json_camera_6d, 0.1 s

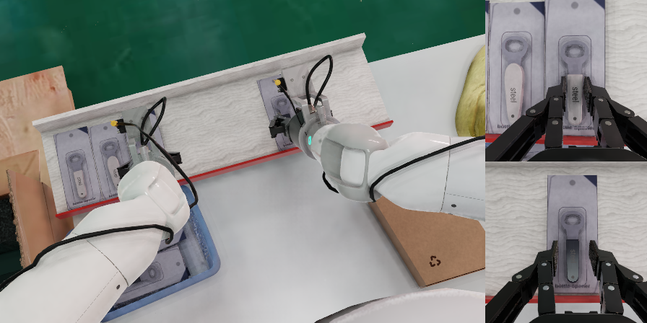R 93 -91 1131, -14 -22 96, 96 -27 8, 35. L -186 -7 1130, -18 -14 97, 96 -25 14, 20. Camera 1201, 0 -28 -96
{"right": {"position": [0.093, -0.091, 1.131], "rotation": [-0.240, -0.938, -0.251, 0.961, -0.266, 0.076], "gripper": 0.035}, "left": {"position": [-0.186, -0.007, 1.130], "rotation": [-0.229, -0.957, -0.180, 0.957, -0.255, 0.139], "gripper": 0.020}}

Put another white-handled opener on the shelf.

{"right": {"position": [0.093, -0.091, 1.131], "rotation": [-0.244, -0.936, -0.252, 0.960, -0.270, 0.076], "gripper": 0.034}, "left": {"position": [-0.186, -0.007, 1.132], "rotation": [-0.228, -0.957, -0.179, 0.957, -0.254, 0.139], "gripper": 0.000}}
